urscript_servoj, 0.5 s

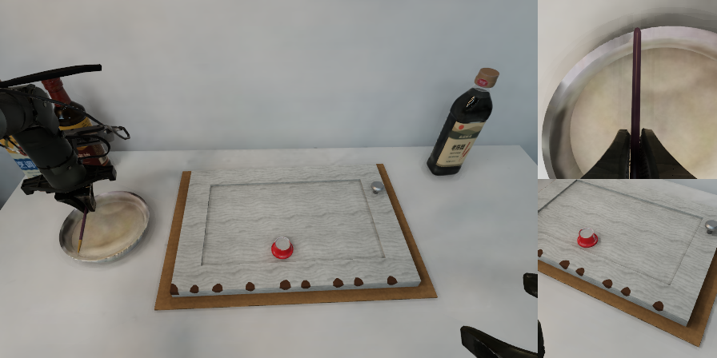R joints 29 14 -23 0 44 -1, 145 -210 222, 73 44 -52, 51 -86 0, 94. L joints 9 119 -90 -3 62 -2, 417 358 70, 5 1 -100, 20 -98 1, 4. Camera 17 15 540, 70 1 -72, -1 -100 -2
servoj([0.5105, 0.2403, -0.4024, -0.0021, 0.7598, -0.0226]) # right
rq_move(15) # right
servoj([0.1558, 2.0694, -1.5732, -0.0580, 1.0740, -0.0302]) # left
rq_move(244) # left

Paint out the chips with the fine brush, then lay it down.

servoj([0.5227, 0.0598, -0.3128, -0.0179, 0.7900, 0.0008]) # right
rq_move(0) # right
servoj([0.1551, 2.0661, -1.5797, -0.0582, 1.0781, -0.0338]) # left
rq_move(255) # left
